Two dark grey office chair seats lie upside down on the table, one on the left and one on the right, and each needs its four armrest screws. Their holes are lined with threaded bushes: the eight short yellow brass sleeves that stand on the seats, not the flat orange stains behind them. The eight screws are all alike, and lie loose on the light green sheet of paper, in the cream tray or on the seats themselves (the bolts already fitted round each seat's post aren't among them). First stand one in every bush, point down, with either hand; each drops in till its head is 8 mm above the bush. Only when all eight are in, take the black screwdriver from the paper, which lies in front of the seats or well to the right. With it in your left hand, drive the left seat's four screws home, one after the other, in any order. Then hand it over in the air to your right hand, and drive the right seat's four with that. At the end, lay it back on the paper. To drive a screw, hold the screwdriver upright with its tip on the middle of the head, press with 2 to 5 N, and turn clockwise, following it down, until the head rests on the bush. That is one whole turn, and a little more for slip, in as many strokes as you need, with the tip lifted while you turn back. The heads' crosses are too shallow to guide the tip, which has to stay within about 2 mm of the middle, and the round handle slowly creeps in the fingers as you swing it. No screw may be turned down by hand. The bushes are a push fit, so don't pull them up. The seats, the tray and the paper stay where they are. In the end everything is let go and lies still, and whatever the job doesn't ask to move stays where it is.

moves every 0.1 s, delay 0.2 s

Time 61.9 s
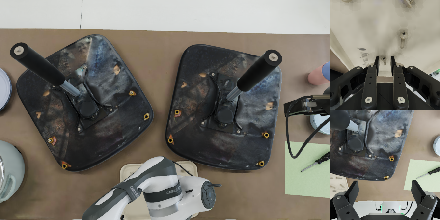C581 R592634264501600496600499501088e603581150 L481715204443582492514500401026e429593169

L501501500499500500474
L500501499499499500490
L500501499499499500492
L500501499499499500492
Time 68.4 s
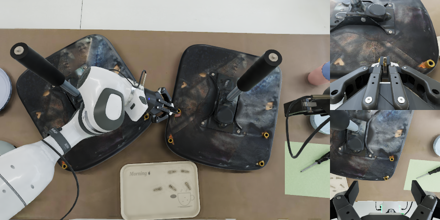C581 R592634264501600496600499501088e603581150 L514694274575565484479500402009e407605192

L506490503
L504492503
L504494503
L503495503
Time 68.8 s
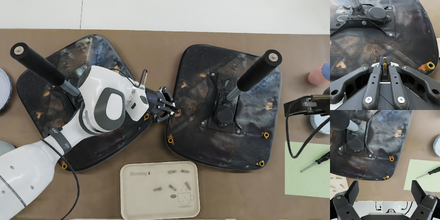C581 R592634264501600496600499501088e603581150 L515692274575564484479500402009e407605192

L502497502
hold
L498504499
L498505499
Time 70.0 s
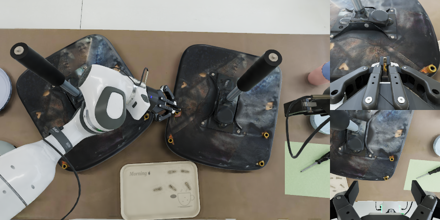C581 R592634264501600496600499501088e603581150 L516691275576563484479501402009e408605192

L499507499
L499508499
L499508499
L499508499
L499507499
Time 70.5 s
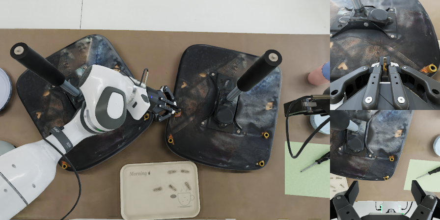C581 R592634264501600496600499501088e603581150 L516692275576563484480500402009e408605193

L499505499
L498504499
L498503499
L498503499
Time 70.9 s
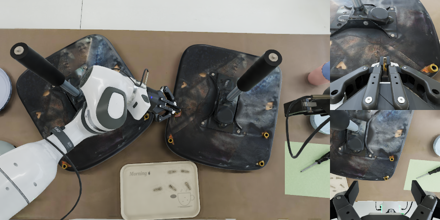C581 R592634264501600496600499501088e603581150 L517693275576563484480499402009e408606193

L498503499
L498503499
L498503499
L498503499
L498502499
L498502499
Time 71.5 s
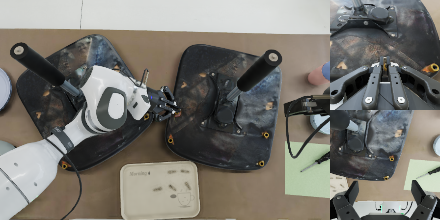C581 R592634264501600496600499501088e603581150 L517693275576563484479500402009e408606193

L498502499
L498502499
L498502499
L498502499
L501495500
L504487502
L504484502
L503481502
L503482502
L503483502
L500485500
L498487499
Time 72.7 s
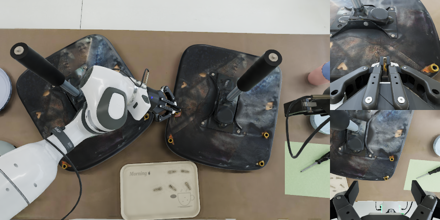C581 R592634264501600496600499501088e603581150 L517693275576564485479501402009e408605193

L497488499
L497489499
L498489498
L498489498
L499489498
L499489498
L499488498
L499489498
L499490498
L499494497
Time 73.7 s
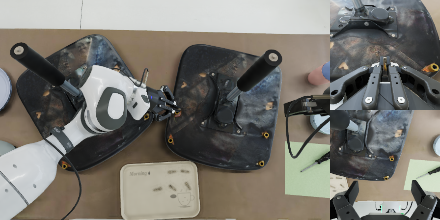C581 R592634264501600496600499501088e603581150 L516692276576564485479502402009e408605192

L499497498
hold
L499502499
L500502500
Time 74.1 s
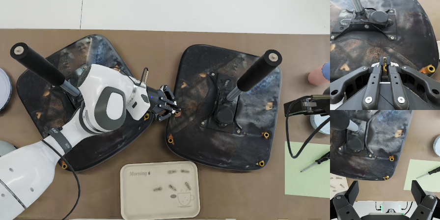C581 R592634264501600496600499501088e603581150 L516690275575564485479501402009e408604191

hold
hold
hold
hold
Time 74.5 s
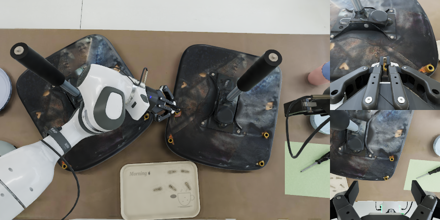C581 R592634264501600496600499501088e603581150 L516690275575564484479500402009e408604191

L500501500
L499502499
L499503499
L499504499
L500506500
L501507501
L501506502
L501505503
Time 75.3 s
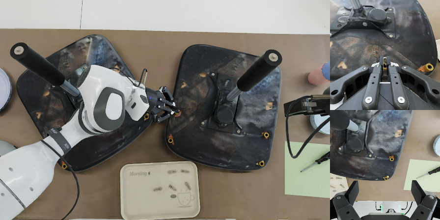C581 R592634264501600496600499501088e603581150 L515691274575564484479500402009e408604191

L501505504
L501504504
L502504504
L502504504
L503504504
L503504504
L503503503
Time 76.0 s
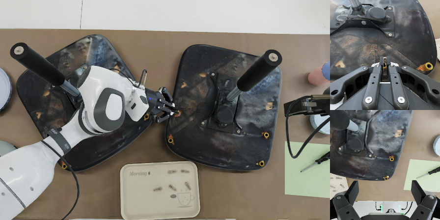C581 R592634264501600496600499501088e603581150 L515692274575564484479499402009e408604191

L502502502
L502501502
hold
L501499501
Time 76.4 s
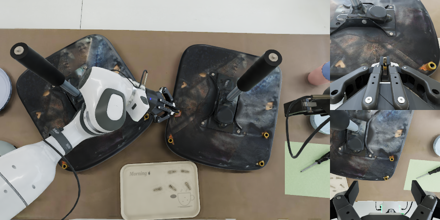C581 R592634264501600496600499501088e603581150 L515694274575564484479500402009e408605192

L500499501
L500501501
L500502501
L500504501
L500505501
L500506501
L501506500
L501506500
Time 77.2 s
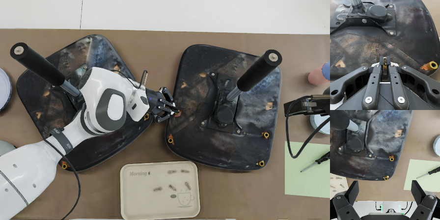C581 R592634264501600496600499501088e603581150 L515694275575564485479501402009e408605193

L501504500
L501502500
hold
hold
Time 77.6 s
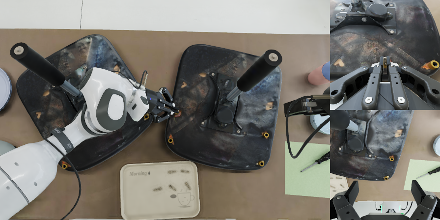C581 R592634264501600496600499501088e603581150 L515696275575564484479501402009e407606193

L501501500499500500518
L501501500499500500518
L501501500499500500518
L501500500500500500508
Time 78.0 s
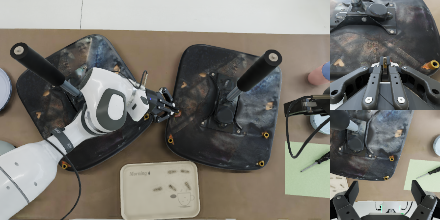C581 R592634264501600496600499501088e603581150 L515696275575564484479501402013e407606193

hold
hold
hold
hold
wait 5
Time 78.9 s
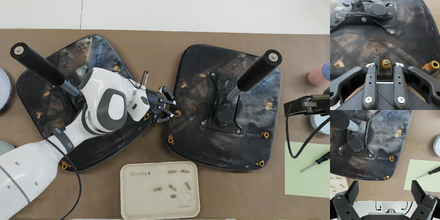C581 R592634264501600496600499501088e603581150 L516696275575564484479501402026e408606193

L498492493499500501500
L497484486499499502500
L494479473498498509500
L489475459496497517500
L486480459496498518500
L481485454497497523500
L476491453497496526500
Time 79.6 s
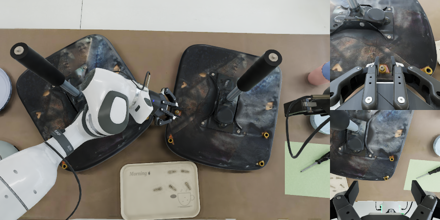C581 R592634264501600496600499501088e603581150 L518691271573567484480498402026e409603190

L473497452496495530500
L473497451496494531500
L473498453497493531500
L473498455498493531500
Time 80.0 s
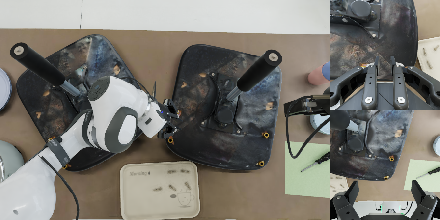C581 R592634264501600496600499501088e603581150 L516687259557580482483490402026e413595180

L473499456499492531500
L473500457499492530500
L473501458500492530500
L473501459500492530500
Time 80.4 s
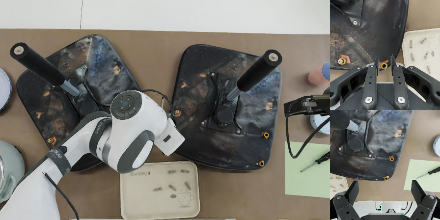C581 R592634264501600496600499501088e603581150 L514686247533593482492484402026e417591172

L473501461501492530500
L475500463502492530500
L477500464502492530500
L478501465503492529500
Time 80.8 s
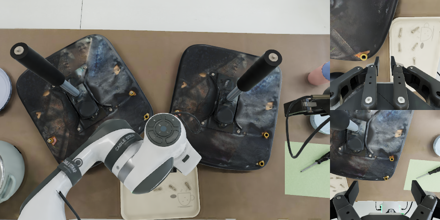C581 R592634264501600496600499501088e603581150 L510688234506598482502482402026e420590167

L480504466503492529500
L482508467503492529500
L483514466503493529500
L485518466504493529500
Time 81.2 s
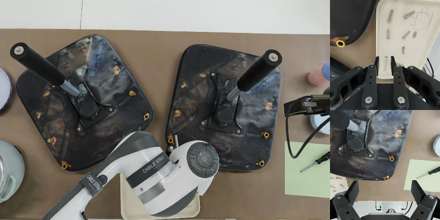C581 R592634264501600496600499501088e603581150 L505688221480597484513486402026e425590166

L486525467504494525500
L487529470504494522500
L487529474503495519500
L487520485503496514500
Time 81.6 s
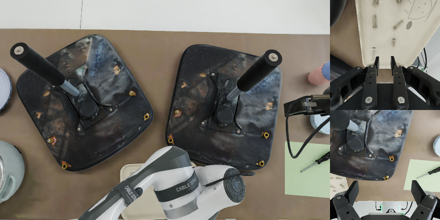C581 R592634264501600496600499501088e603581150 L502693209457589485520493402026e431594167

L488519492503497509500
L489517497503498506500
L489516498503498505500
L489516498503499504500
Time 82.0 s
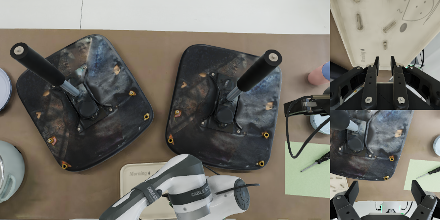C581 R592634264501600496600499501088e603581150 L501701202448584484523496403026e436597170

L489513498503499504500
L490513500504500503500
L490513501504500503500
L490513502504500502500
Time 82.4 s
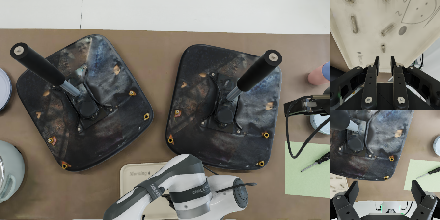C581 R592634264501600496600499501088e603581150 L501705200447583483524496403026e437598171

L490513502504499502500
L490512502504499502500
L490511502504499503500
L490511502504500503500
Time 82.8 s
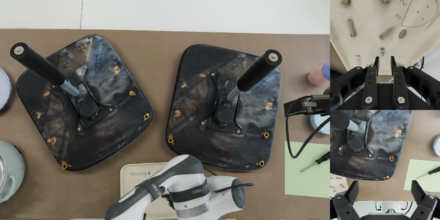C581 R592634264501600496600499501088e603581150 L501707200447583483524496403026e437599171

L491509503503500503500
L491507503503500503500
L491505503503499502500
L491504504504499502500
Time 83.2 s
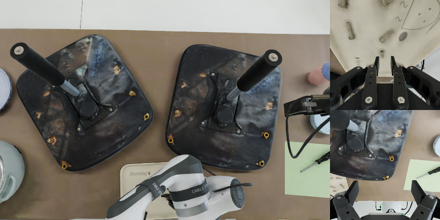C581 R592634264501600496600499501088e603581150 L500709199446583483524496403026e438599172

L491503504504499502500
L491503503504499502500
L492502502503500502500
L494501501
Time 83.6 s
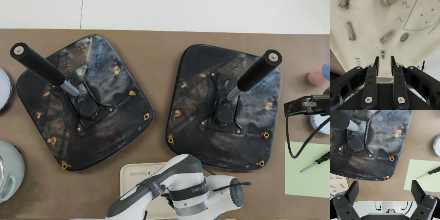C581 R592634264501600496600499501088e603581150 L500710200446583484525497403026e438600172

L496499500
L498498500
L498497500
L498497501
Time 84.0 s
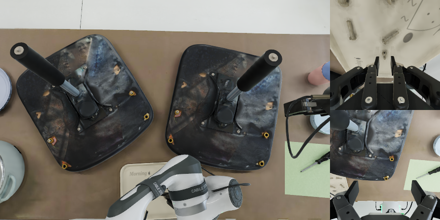C581 R592634264501600496600499501088e603581150 L499711200445582485525499403026e438600172

L498497501
L499497500
L499498500
hold
hold
